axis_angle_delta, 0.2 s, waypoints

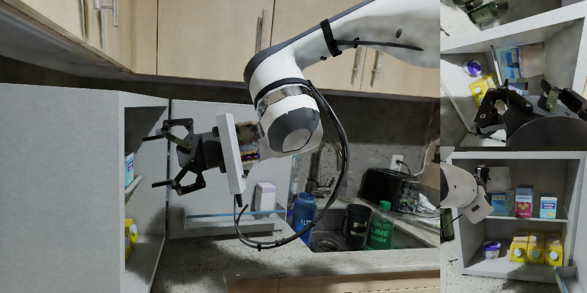R 570 230 369, 68 69 -25, 28 6 96, 87. Camera 164 495 489, 63 -76 -17, -76 -65 6

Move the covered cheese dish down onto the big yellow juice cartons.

position: -0.6 1.1 0.2; rotation: -0.79 -0.59 0.15 6.2; gripper: 8.7
